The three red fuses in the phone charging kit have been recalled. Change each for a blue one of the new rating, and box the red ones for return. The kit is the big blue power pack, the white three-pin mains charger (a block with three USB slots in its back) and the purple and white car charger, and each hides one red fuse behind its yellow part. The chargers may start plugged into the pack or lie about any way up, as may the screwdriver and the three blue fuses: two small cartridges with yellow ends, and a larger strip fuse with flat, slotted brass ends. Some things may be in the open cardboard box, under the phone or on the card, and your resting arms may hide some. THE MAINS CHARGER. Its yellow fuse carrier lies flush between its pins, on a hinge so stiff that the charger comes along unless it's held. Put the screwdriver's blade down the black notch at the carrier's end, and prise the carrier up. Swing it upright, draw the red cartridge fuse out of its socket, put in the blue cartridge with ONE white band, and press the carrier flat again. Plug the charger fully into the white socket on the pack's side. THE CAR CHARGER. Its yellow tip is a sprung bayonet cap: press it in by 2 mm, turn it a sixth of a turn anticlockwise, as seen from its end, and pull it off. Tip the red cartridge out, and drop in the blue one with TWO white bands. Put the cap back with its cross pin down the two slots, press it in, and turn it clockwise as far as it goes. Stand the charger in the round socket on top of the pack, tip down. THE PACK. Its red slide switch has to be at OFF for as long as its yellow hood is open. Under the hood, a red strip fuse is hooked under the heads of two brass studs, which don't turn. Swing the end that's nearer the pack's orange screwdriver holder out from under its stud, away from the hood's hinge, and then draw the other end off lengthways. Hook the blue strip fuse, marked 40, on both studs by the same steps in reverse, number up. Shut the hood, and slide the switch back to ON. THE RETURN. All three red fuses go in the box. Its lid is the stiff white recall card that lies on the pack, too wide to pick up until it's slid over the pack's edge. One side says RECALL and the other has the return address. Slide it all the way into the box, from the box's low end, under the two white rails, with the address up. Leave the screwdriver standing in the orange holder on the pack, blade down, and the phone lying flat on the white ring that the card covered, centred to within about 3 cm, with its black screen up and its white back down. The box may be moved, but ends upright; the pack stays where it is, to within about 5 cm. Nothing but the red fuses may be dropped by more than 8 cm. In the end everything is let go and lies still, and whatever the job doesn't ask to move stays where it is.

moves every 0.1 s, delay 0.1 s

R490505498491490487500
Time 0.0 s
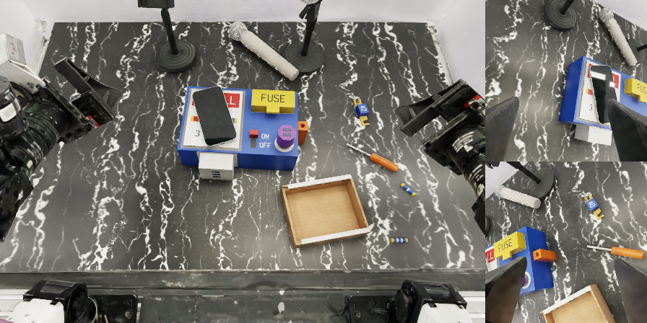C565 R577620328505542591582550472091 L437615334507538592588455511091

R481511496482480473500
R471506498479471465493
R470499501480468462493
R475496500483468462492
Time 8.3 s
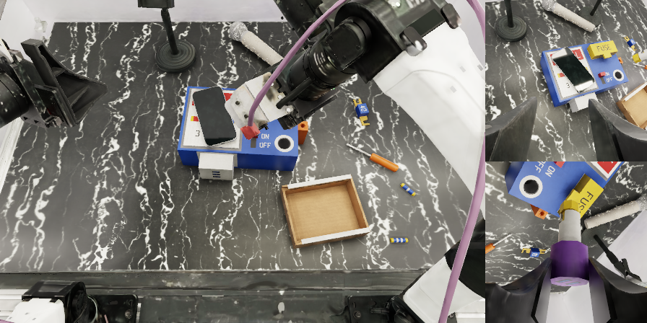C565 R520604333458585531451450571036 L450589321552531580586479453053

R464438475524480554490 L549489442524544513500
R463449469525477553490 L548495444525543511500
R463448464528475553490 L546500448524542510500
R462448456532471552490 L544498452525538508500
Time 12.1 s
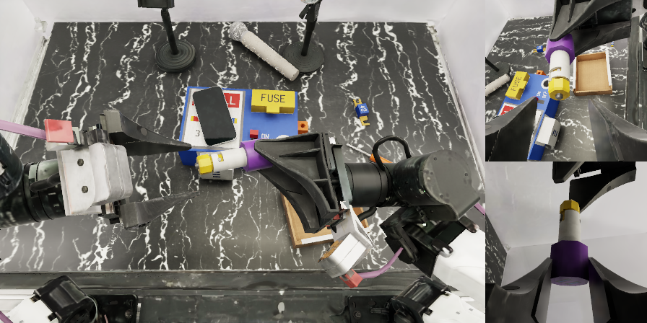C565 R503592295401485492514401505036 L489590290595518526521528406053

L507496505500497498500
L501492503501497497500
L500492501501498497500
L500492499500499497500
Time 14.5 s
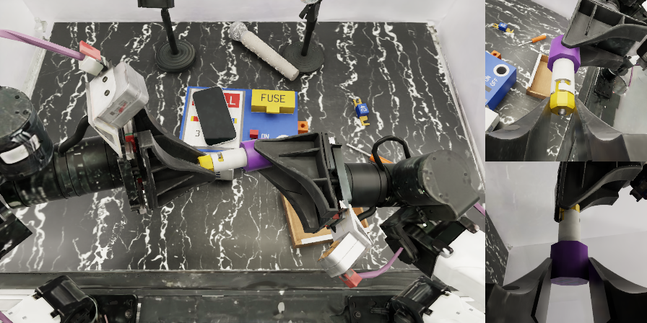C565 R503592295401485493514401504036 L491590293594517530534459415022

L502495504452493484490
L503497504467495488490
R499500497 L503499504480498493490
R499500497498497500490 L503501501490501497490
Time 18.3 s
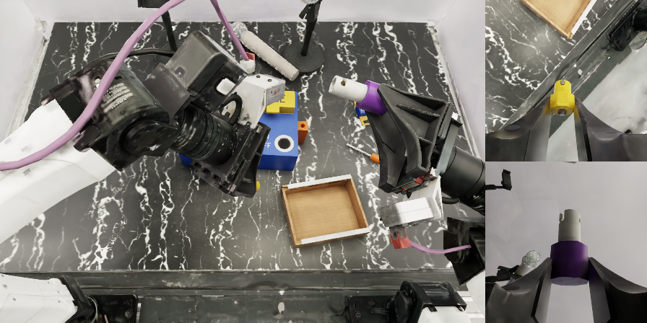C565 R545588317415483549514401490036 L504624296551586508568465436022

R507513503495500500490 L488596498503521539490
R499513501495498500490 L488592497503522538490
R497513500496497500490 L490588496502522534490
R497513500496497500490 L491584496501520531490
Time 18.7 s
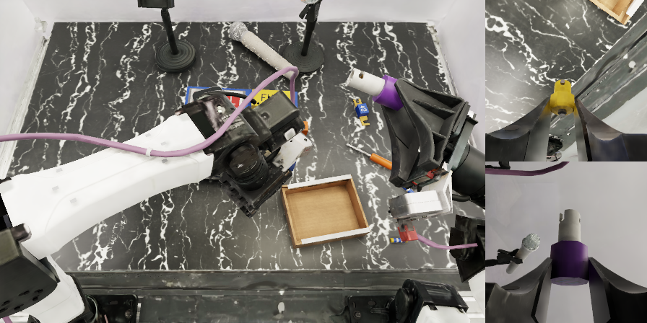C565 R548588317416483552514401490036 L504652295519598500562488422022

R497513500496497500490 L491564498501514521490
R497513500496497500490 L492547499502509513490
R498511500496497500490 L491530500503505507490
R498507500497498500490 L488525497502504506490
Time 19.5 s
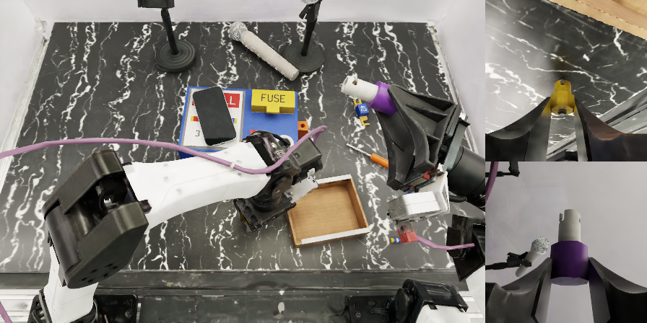C565 R547591318414485550514401495036 L504672295504600498553496415022

L486508493500501507490
L486508492500501507490
L487507493500501507490
L491505495500501505490
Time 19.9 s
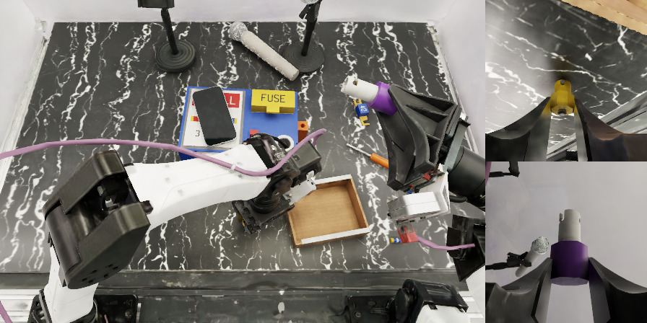C565 R547591317414485550514401495036 L502674294501600498552498415022

L495502497
L496501499
L496501499
L496501498
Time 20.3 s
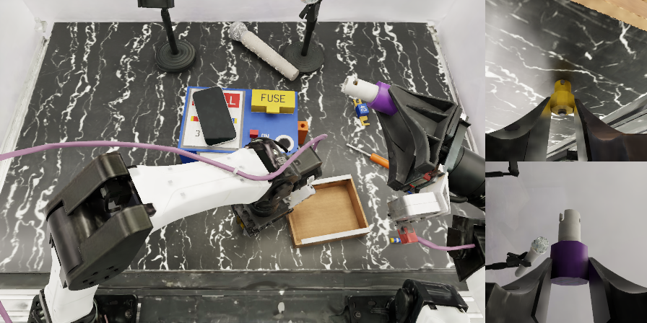C565 R547591317414485550514401494036 L502674294500600499552499414022

L496501498
L496501498
L496501499
L496501499
R511501500499504501490 L492499496498500503522
R522502499498508501490 L488498493497500505522
R541501499499516501490 L489482493497500505520
R551501497500520500490 L498463498498500501500
R559501498500524500490 L522443505503503490500
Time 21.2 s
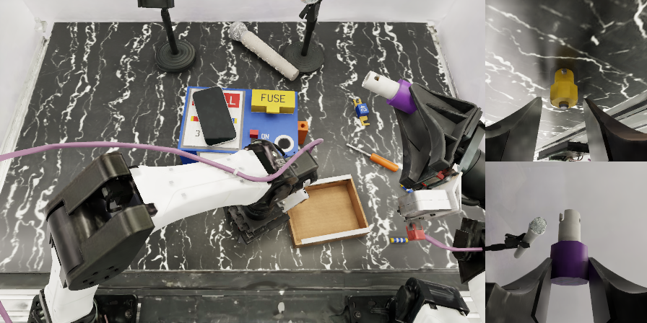C565 R559591318425484564513401492036 L497674291491599495552500414042

R561502499500524500490 L544427512508506479500
R562503501499525500490 L570431507513512469500
R563503500499525500490 L587438499515518463500
R563502500500525500490 L599452491515522461500
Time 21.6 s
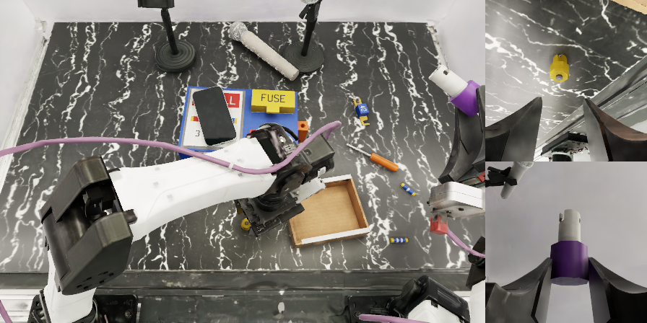C565 R580591318448484584510401487036 L509660293506600502545500411042

R564502500500525500490 L607463489515523459500
R559501501500523500490 L603474491513521460500
R555497500501521499490 L599482492511519462500
R540493500501516498490 L578497497507513471500
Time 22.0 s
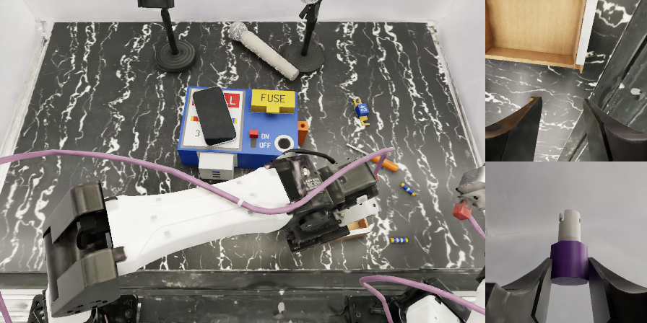C565 R599594318471486595509401488036 L532656287533594510525501403042

R529490500502512497490 L558513500504509480500
R516487501502507496490 L539514502501505487500
R509488500503505496490 L528508502500504489500
R506488501502503497490 L526495502500503489500
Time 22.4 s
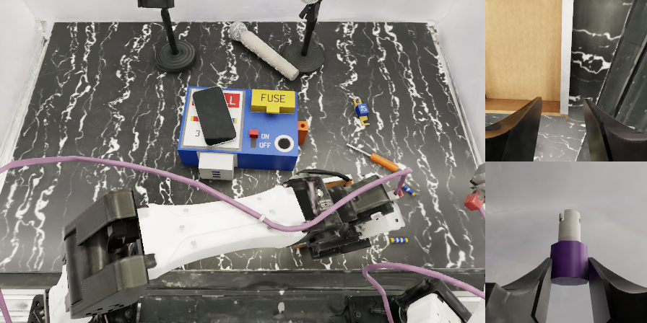C565 R605594318478486597508401488036 L540665286539592510520502402042

R505489501502503497490 L525487502501503488500
R504489501502503497490 L524484502501503488500
R504489500502503497490 L523484502501503489500
R503490500502502498490 L522485501500503489500
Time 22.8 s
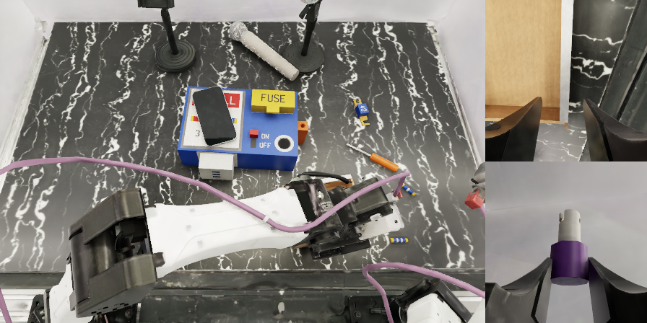C565 R606593318480486597507401487036 L541665287540591510520502402042

R502494500 L521485501500503489500
R501497501 L520486501500502490500
R500499501 L516487502501502492500
L511489502501501494500
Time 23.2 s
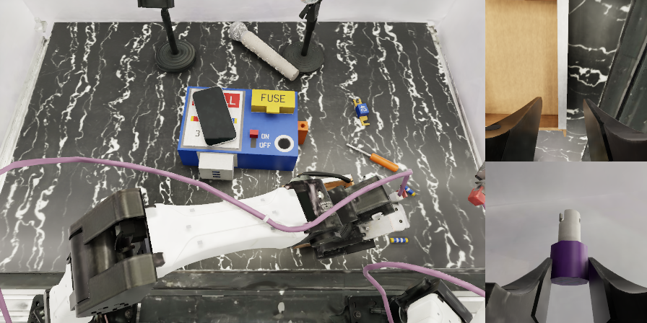C565 R607592318481485597506401486036 L544664286546588509518500402042

L507490502501501496500
L504491501
L502492501
L502493501
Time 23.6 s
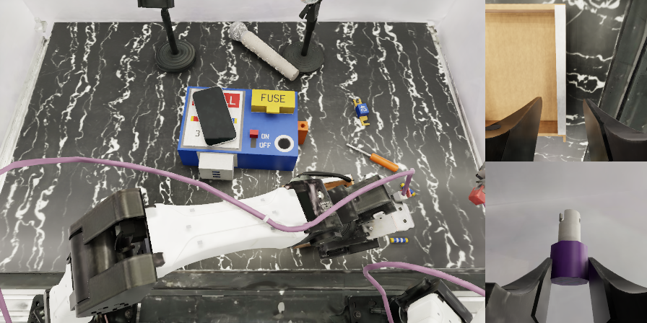C565 R607591318481485597506401486036 L546663287548587508517500401042

L501493501
L500495501
L499497500
L499497500
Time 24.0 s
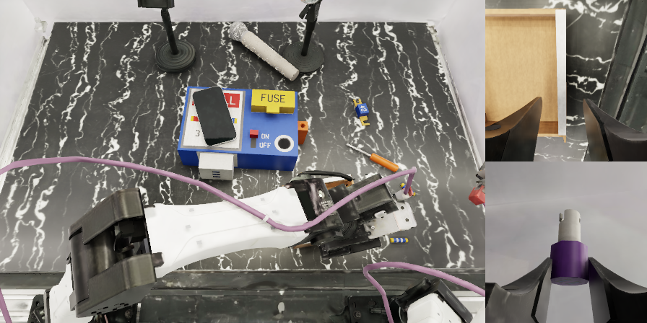C565 R607591318481485597506401486036 L546662287549587509517500401042

L499497500
L499497501
L499497500
L499497500
L499498500
hold
L498501500
L498502500
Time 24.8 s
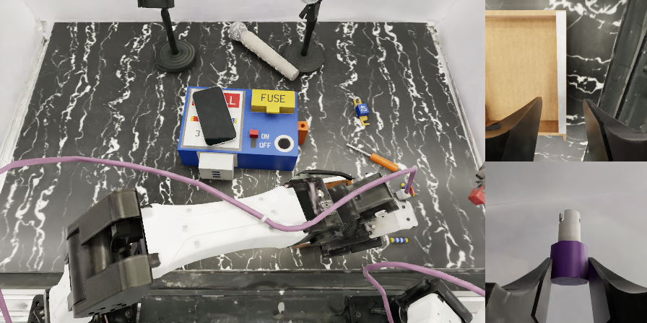C565 R607591318481485597506401486036 L546661287549587509517500401042

L498502500
L504511502500499500500
L509519504501499498500
L510530504501499500500
L509541503
L504543502500499503500
L500541501499499505500
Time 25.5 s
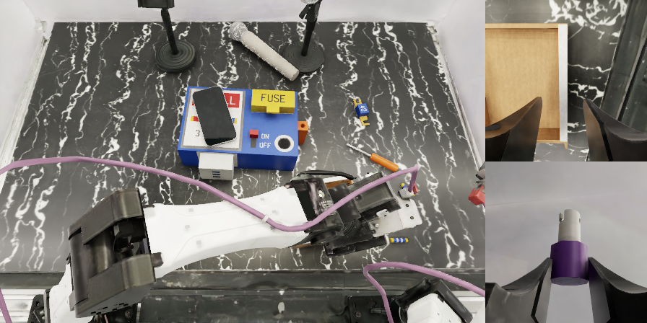C565 R607591318481485597506401486036 L550663288553584510517501401042

L497535500499499505500
L497530500499499504500
L497528500499499504500
L497528500499499504500
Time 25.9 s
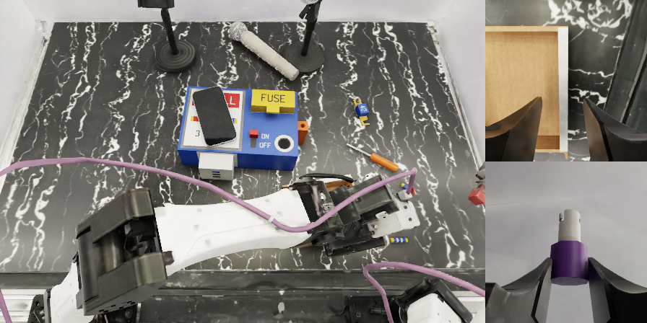C565 R607591318481485597506401486036 L550665288553584510517501401042

L495527499499499505460
L495520499499499504460
L497509499500499502472
L499503500500499501492
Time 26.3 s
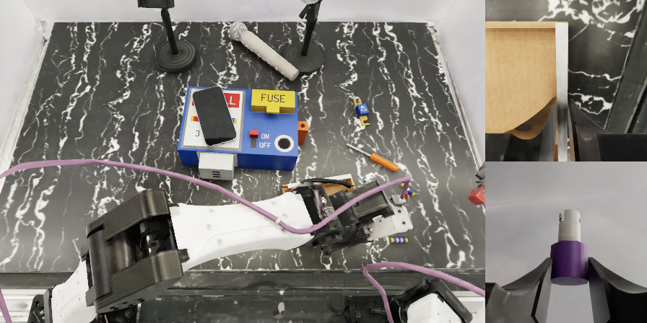C565 R607591318481485597506401486036 L549671288550586509517501402009

L499503499500499501492
L499503499500500501492
L499503499
L499503499
L499503499
L499503499
L499503499
L499502499
L499502499
L499502499
L499502499
L499502499
L492497499498498503491
L485491499497496506491
L479467502497490507491
L473444504497485507491
L469421509498481506491
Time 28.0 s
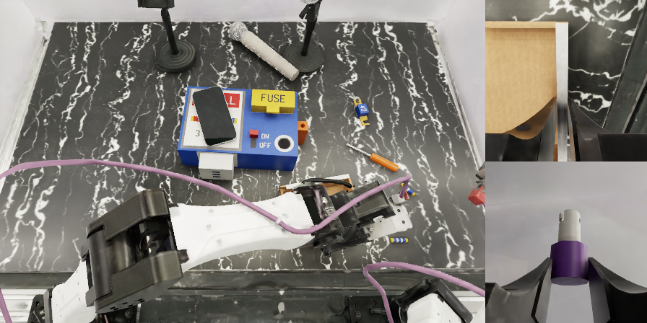C565 R607591318481485597506401486036 L546669287544589510522500403010

L473400512500478500491
L474386521503473494491
L470380529505469489491
L451399537505464490491
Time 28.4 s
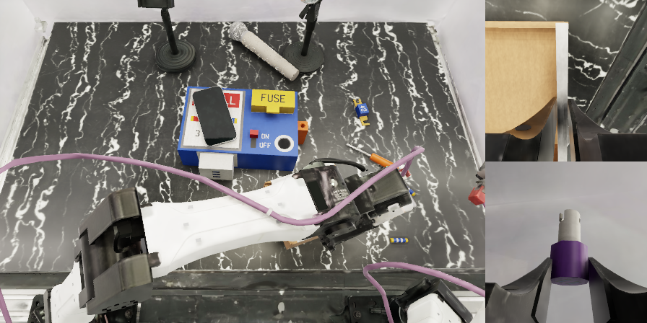C565 R607591318481485597506401486036 L542649290540590518542500409010

L434421542504461492491
L419447543503459496491
L413465543502458498491
L413476541502458498491
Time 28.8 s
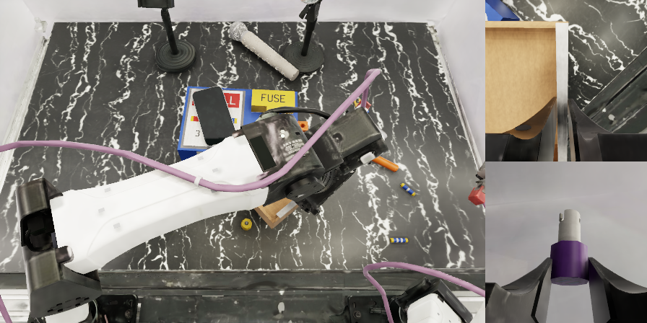C565 R607591318481485597506401486036 L523635303532588534572501431010

L416478540502459497491
L417477540504459497491
L419474540505460496491
L418475539505460497491
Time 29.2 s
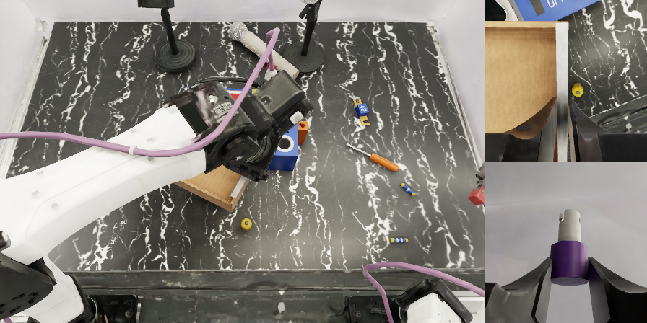C565 R607591318481485597506401486036 L499635316515589543593502464010

L418476537505460497491
L418478536505460498491
L418479535505461498491
L420482539506461497491
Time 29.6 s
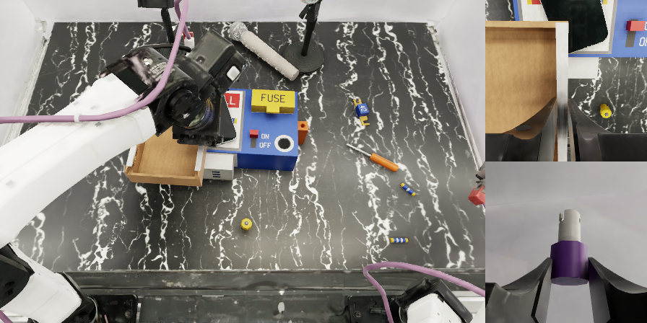C565 R607591318481485597506401486036 L476635330497589546600501503010

L422484542508460496491
L429500539509462497491
L437517536509464498491
L452541527507470499491
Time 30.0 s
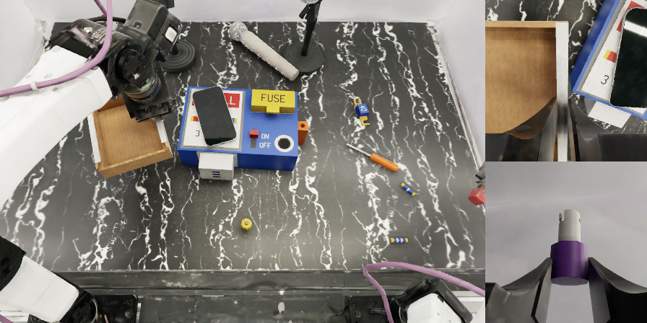C565 R607591318481485597506401486036 L454637342481587545591498541010

L463556522506474500491
L472559517505480500491
L477555515505483500491
L483538516507488500491
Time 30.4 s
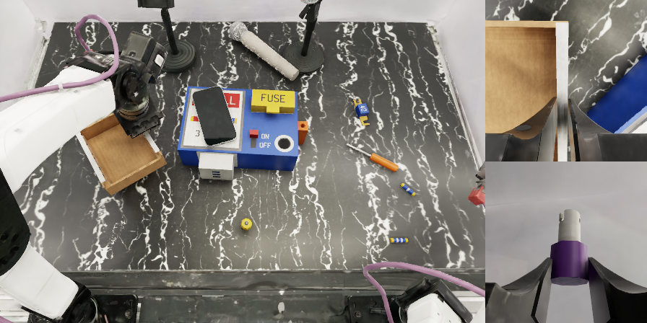C565 R607591318481485597506401486036 L444661342471589536581503559010

L487524516508491500491
L491513513508494501491
L492508510506496501491
L492505506504497501491
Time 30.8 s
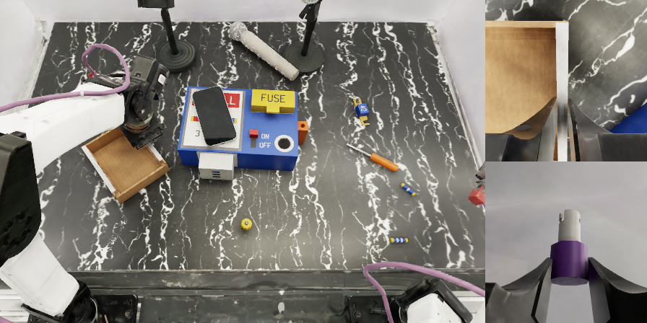C565 R607591318481485597506401486036 L442670345469587537577501563010

L493502502
L493502502
L493502502
L493502502
L493502502
L493502502
L493502502
L493502502
L493502502
L493502502
L493502502
R511497511501500498490 L492503496499498501518
R523494522503500497490 L490504491496498502518
R532496530502500498490 L491487490495499502516
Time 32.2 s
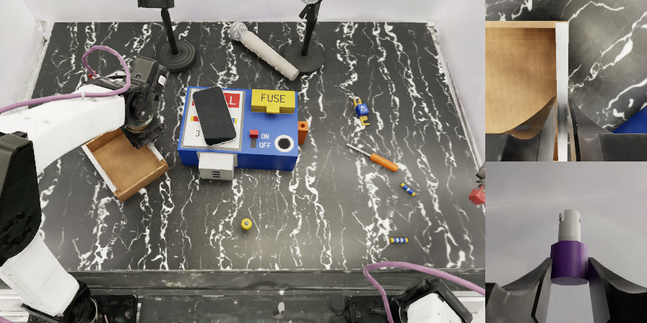C565 R609591320480485597506401486036 L442672344468588536577502563025

R534497532501500499490 L494463492497499501500
R523492521503501497490 L508437495500505499519
R513485512505502495490 L523417498504510497519
R505484504505502495490 L546413492507519494513
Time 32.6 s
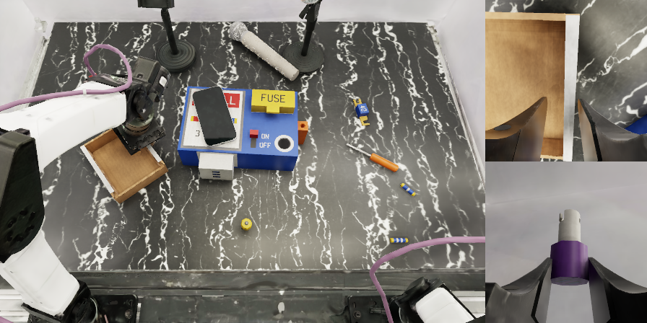C565 R618595329479488597510401490036 L443666342468589533578506562045

R503487502504502496490 L564419483507528493500
R502490501503502498490 L574441470505536493500
R502491501503502498490 L576459465503539494500
R502493501502502499490 L576471464502541494500
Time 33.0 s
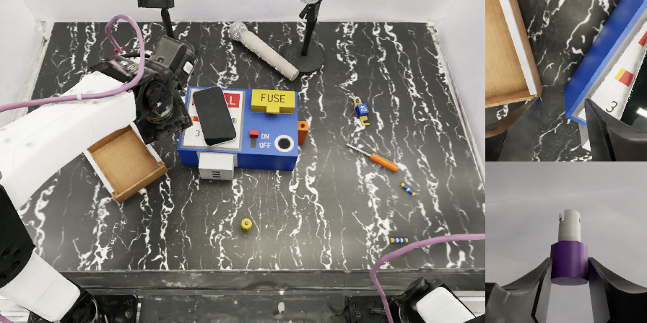C565 R618594330479487597508401488036 L466651337486588545593497535045

R503493501502502499490 L577475464503542494500
R503494501 L579475467506544493500
R502496500 L582474469508545491500
R501498500 L584474470509545490500
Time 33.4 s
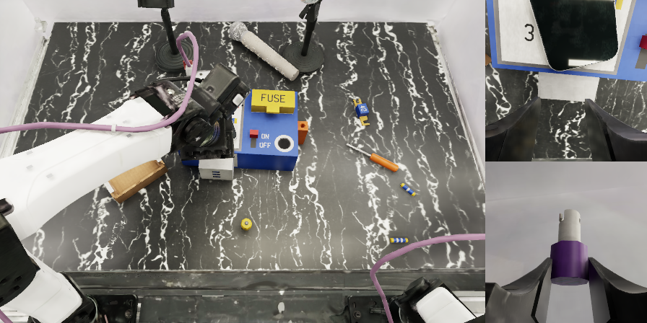C565 R619592330480485597506401486036 L490650324508588546600494494045

L585475472509545490500
L588476472510545490500
L590476473510546489500
L590474472511547488500
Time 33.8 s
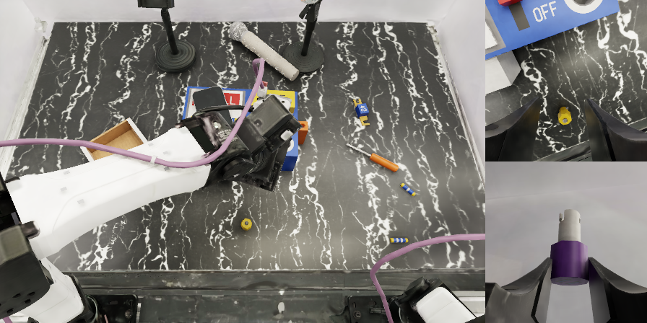C565 R619592330481485597506401486036 L515651312531586540587490452045

L590472471512547487500
L590470471513547486500
L591469469514547485500
L594469469515547483500
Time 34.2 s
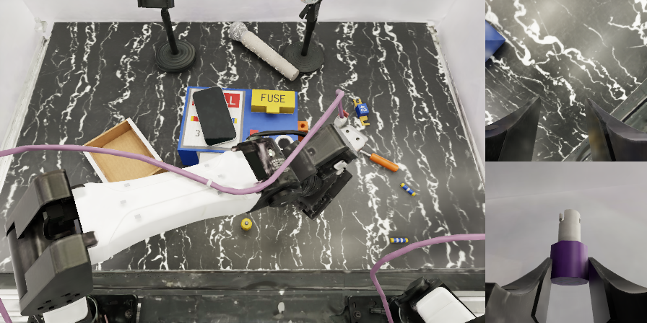C565 R619592330481485597506401486036 L540651302552581528558490419045

L595469469515546480500
L589483472515542480500
L583496474514539480500
L564514479511532484500
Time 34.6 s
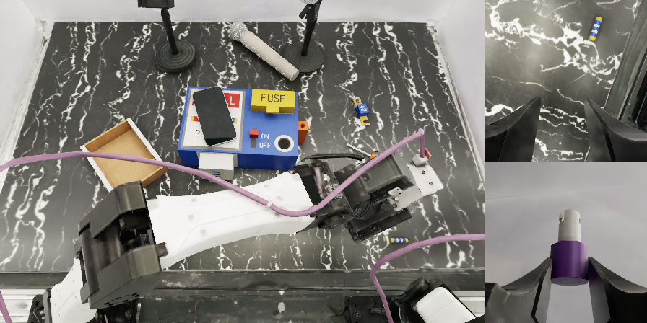C565 R619592330481485597506401486036 L565655292568572511522495403045

L551524482508526487500
L536511489506518489500
L530494494505513488500
L525473498504510487500
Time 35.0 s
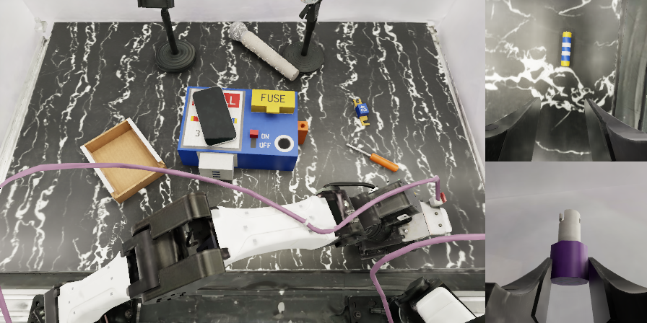C565 R619592330481485597506401486036 L573675287568573501504497400045

L524460501504507486500
L521458501504506487500
L519461501503505489500
L517462501503505490500
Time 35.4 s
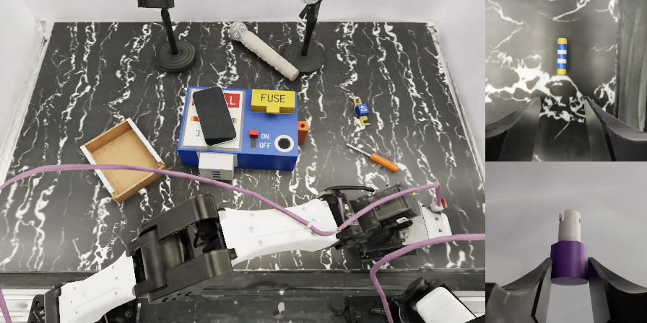C565 R619592330481485597506401486036 L574674287571571500502498400045

L516462501502505490500
L513467500502504491500
L508476500501503494500
L504482501501501496500
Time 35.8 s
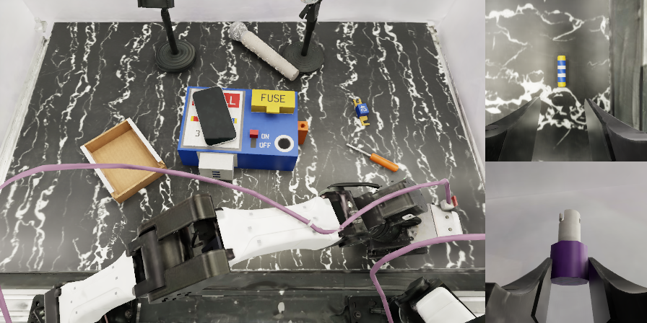C565 R619592330481485597506401486036 L578669287575566498498500400045

L503483501501500497500
L501485502
L501487502
L500490502
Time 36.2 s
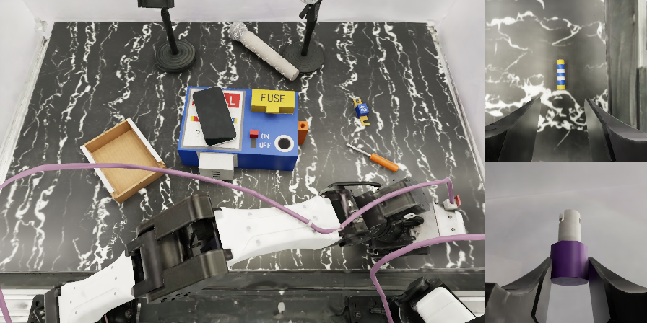C565 R619592330481485597506401486036 L579666287576565498497500400045

L500496501
L499502501
L498505501
L498505501
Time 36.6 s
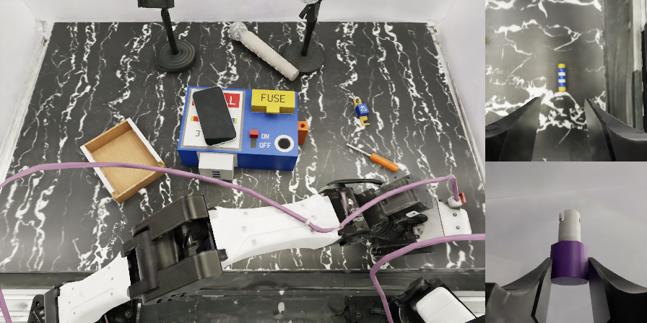C565 R619592330481485597506401486036 L579664287577564498497501400045

L499505501
L499505500
L499505500
L499505500
L499505501
L499505501
L499504501
L499504501
L502513502500498501500
L505522503500496500500
L508529502500496501500
L511537502499497501500
L509537499498498502500
L508531497
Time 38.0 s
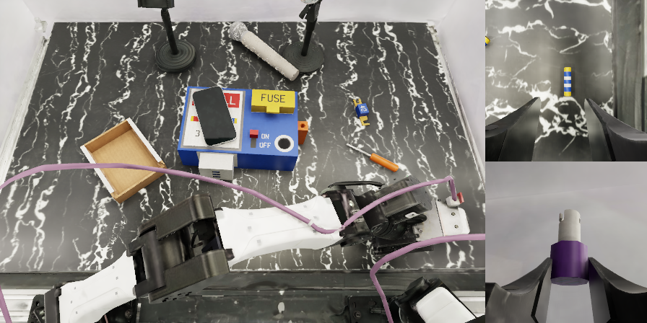C565 R619592330480485597506401486036 L581670289577564501500502400045

L507520497
L509514497
L508511497
L506513497
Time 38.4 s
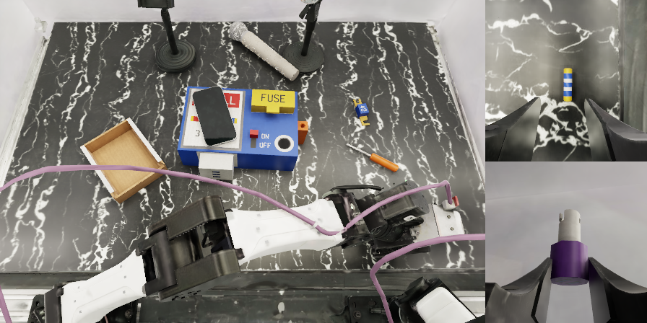C565 R619592330480485597506401486036 L582672289577564501500502400045

L503514496
L503514496
L503514496
L503514496
L502513496
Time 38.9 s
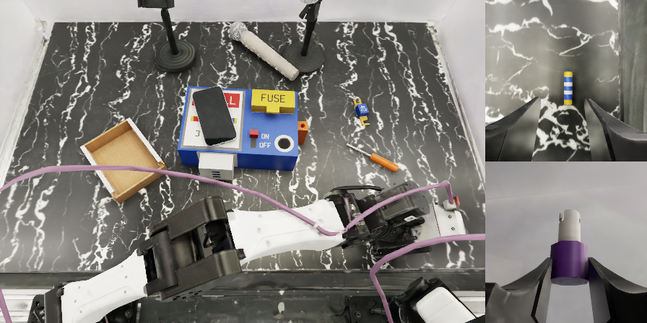C565 R619592330480485597506401486036 L583673288577564501500501400045

L501508498
hold
hold
hold
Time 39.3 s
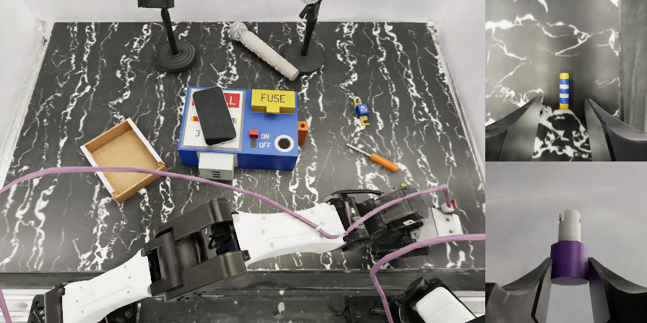C565 R619592330480485597506401486036 L583675288577564501501500400045

L499501500500500501460
L499501500500500501460
L499501500500500501469
L498502500500500501493
